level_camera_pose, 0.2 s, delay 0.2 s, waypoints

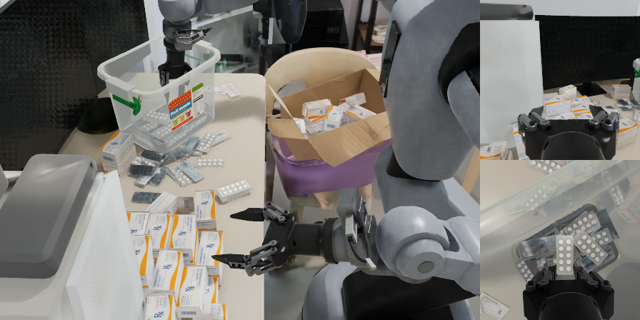R -197 773 1167, -14 99 -4, -92 -14 -38, 33. L -29 609 516, -91 29 30, 31 -1 95, 90. Camera 847, 0 65 76, 100 0 0
R451693542486599496408486462033 L493652379409529530531499595090

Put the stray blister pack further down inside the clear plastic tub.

R450693541487599496408486463031
